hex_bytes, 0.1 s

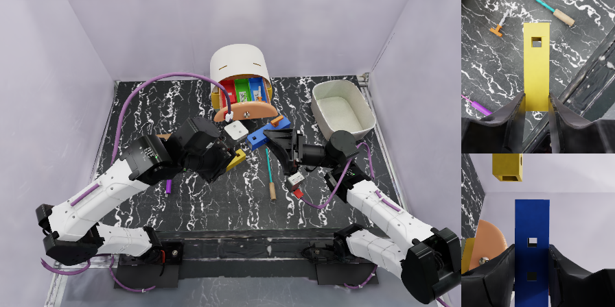R 80 641 417, -99 -3 13, 2 -100 -2, 32. L -44 648 340, 53 72 44, 60 4 -80, 24. Camera 951, -2 86 50, 100 3 0

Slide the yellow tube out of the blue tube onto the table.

80B8028077FE8117FDFFF80C8078017F981B7FDFFF
